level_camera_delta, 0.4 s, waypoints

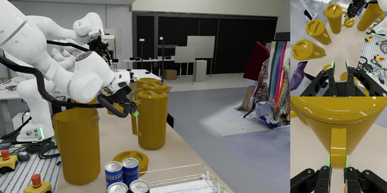R -50 307 847, 48 77 43, 67 0 -74, 20. L -234 131 1220, 30 87 -38, -78 0 -63, 43. Camera 503, 0 26 96, 100 0 0

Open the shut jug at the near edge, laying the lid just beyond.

R359498566500501500480 L434511481524527515501
